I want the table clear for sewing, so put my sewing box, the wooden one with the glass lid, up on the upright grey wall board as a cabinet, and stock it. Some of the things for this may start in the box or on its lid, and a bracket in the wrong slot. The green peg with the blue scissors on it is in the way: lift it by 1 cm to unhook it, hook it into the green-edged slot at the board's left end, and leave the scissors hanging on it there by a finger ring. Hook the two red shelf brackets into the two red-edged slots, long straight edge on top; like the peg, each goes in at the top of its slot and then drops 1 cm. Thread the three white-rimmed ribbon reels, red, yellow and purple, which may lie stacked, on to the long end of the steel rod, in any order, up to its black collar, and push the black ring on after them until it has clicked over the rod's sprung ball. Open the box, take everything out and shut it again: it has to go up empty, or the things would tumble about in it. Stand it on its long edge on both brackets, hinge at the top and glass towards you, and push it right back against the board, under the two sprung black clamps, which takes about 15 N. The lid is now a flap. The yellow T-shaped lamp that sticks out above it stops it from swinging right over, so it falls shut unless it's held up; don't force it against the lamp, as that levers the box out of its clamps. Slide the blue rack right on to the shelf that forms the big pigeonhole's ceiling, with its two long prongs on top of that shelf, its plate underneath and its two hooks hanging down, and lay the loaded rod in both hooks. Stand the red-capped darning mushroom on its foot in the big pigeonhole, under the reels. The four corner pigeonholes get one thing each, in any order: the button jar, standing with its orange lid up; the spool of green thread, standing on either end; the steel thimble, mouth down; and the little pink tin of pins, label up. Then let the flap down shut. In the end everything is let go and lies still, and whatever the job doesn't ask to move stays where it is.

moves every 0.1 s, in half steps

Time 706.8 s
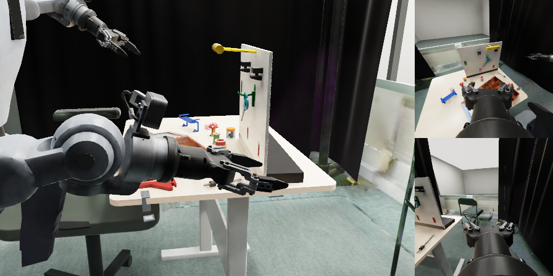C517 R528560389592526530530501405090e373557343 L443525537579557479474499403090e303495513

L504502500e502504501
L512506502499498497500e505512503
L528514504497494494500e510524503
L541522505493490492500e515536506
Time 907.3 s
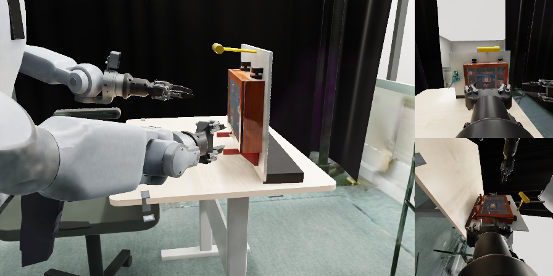C517 R509566462546514588507401512045e442526316 L489548507599514507507500400080e334514534

hold
hold
hold
hold
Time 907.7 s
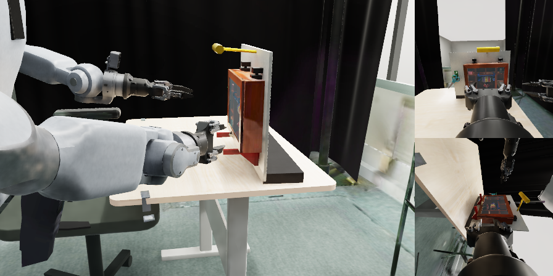C517 R509566462546514588507401512045e442526316 L489548507599514507507500400080e334514534

done
